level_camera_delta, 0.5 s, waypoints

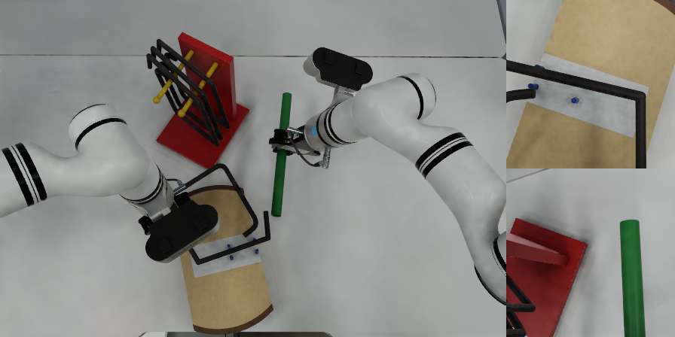R 62 765 320, -34 92 21, 93 36 -10, 18. L -127 759 182, 6 100 -1, -84 5 -53, 9. Camera 864, 1 94 34, 100 -1 0

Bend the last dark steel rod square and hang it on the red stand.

R543515482494531489482 L497485508497472479491
